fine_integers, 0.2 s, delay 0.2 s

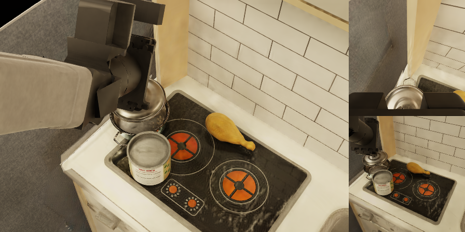R 394 165 93, 69 29 -66, 39 -92 -1, 12. Camera 105 -148 636, 44 36 -82, 63 -78 0
39368,16453,9275,-26657,-5299,-12058,1189

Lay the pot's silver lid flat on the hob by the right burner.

39517,16468,10270,-26521,-5287,-12377,0
